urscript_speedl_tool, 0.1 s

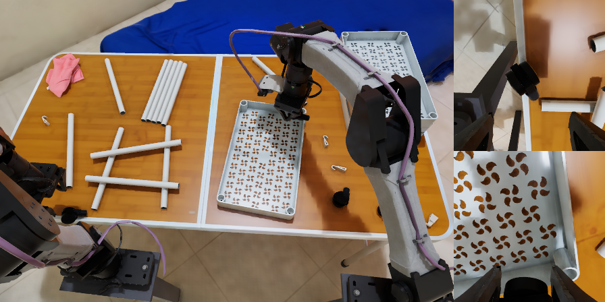R 137 661 496, -1 100 1, 46 -1 89, 37. L -427 639 243, 2 100 -4, 11 4 99, 58. Camera 731, -4 87 50, 100 5 0

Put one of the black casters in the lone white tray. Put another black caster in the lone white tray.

speedl(in_tool([-0.003, 0.001, 0.058, -0.04, -0.05, -0.01]), a=5) # right
rq_move(255) # right
speedl(in_tool([0.015, 0.013, 0.007, 0.15, -0.05, -0.29]), a=5) # left
rq_move(93) # left
